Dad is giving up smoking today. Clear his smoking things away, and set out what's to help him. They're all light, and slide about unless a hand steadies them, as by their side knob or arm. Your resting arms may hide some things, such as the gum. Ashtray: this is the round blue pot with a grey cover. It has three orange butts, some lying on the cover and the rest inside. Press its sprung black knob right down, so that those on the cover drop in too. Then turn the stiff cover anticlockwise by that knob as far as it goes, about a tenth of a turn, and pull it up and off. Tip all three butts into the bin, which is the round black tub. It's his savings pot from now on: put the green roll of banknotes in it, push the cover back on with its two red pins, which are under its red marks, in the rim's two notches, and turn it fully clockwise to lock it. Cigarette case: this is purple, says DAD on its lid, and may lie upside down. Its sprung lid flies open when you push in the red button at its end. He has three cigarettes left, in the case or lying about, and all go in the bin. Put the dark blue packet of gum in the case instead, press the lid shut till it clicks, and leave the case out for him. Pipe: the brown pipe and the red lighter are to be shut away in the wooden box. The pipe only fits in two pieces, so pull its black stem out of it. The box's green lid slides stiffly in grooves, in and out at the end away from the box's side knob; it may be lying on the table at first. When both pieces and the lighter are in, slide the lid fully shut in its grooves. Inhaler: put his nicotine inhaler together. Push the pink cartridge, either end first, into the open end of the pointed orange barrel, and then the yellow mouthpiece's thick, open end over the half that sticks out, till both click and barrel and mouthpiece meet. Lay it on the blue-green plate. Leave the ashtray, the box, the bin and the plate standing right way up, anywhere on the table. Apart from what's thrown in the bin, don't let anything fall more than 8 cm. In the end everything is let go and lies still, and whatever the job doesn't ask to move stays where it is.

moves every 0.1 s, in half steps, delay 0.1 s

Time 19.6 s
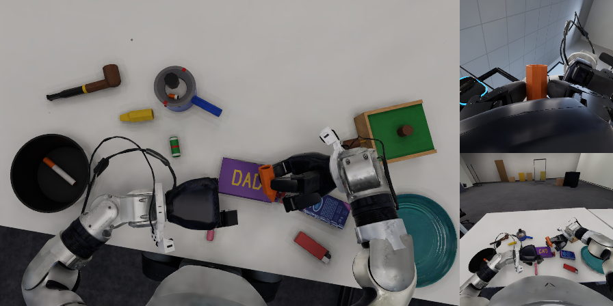C584 R515652255417447481444581519021e552630225 L490677241518597486597480486027e428650218

hold
L502512500
L502520500
L502526500
L500524500
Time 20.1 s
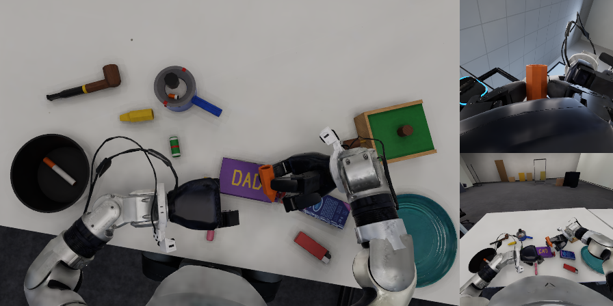C584 R515652255417447481444581519021e552630225 L491679241519597486597479485028e429651218

L498518498
L498516498
L497518496
L499520496
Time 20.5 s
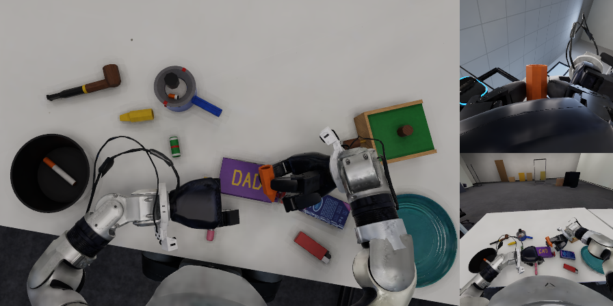C584 R515652255417447481444581519021e552630225 L491681241519597486597479485028e430652218

L499520496
L499514496
L497508496
L497504496
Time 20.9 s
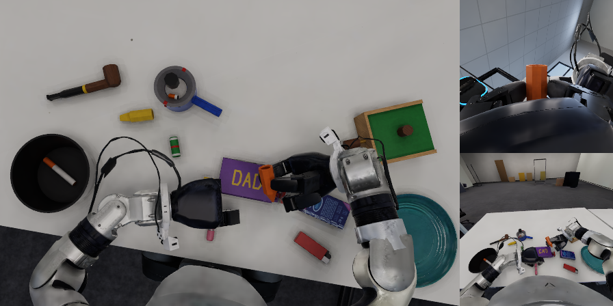C584 R515652255417447481444581519021e552630225 L491683241519597486597480485028e430652218

L498504498
L498504498
L498504498
hold
hold
